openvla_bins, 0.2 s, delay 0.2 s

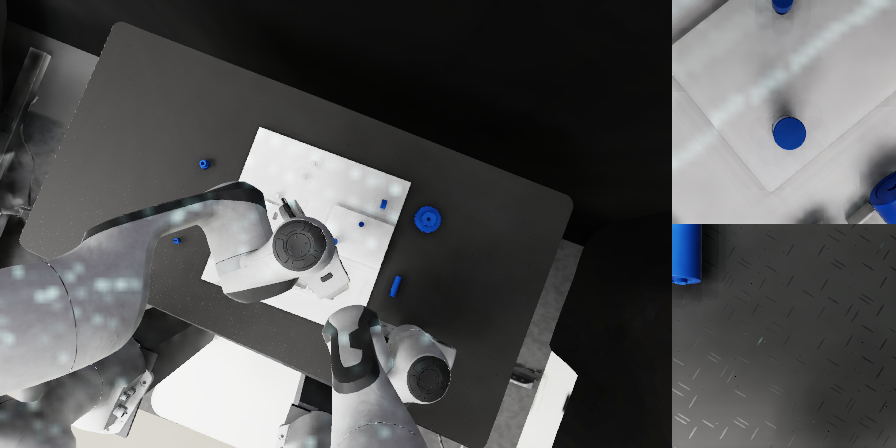R 142 245 864, 0 4 100, 94 35 -2, 8. L -41 51 788, 3 8 100, 51 86 -8, 37. Camera 910, 0 -5 -100

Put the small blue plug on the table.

128 128 129 128 128 128 0 129 128 128 128 127 129 130
